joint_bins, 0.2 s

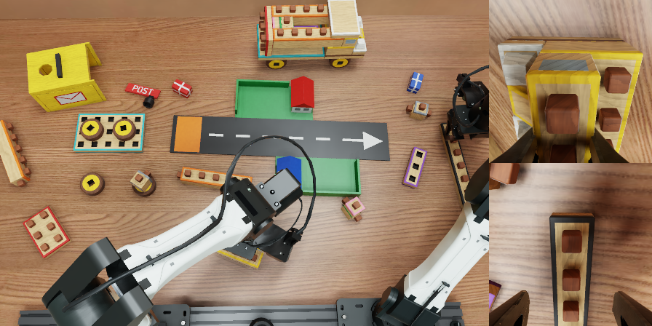R joints -29 131 107 -67 0 -33, 384 -465 53, 1 0 -100, 6 -100 0, 58. L joints -52 93 60 -57 -1 60, 163 35 74, 1 2 -100, -92 39 0, 31. Camera 18 44 908, 34 -2 -94, -3 -100 1

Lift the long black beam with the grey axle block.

129 127 119 135 130 129 158 127 130 130 126 127 127 47
